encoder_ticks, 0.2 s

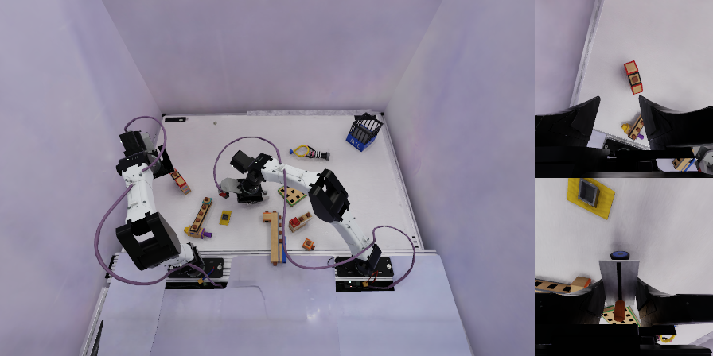R joints 54 133 114 -55 -16 -48, 271 109 43, -7 37 -93, 97 26 2, 49. L joints 25 80 70 -44 1 0, 310 445 175, 55 23 -80, 41 -91 2, 74. Camera -178 27 953, 51 1 -86, 0 -100 -2
2667,3560,3346,1421,1865,1498,49,2327,2953,2840,1551,2060,2046,74

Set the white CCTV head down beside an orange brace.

2667,3575,3317,1424,1878,1488,8,2334,2967,2845,1531,2055,2050,74
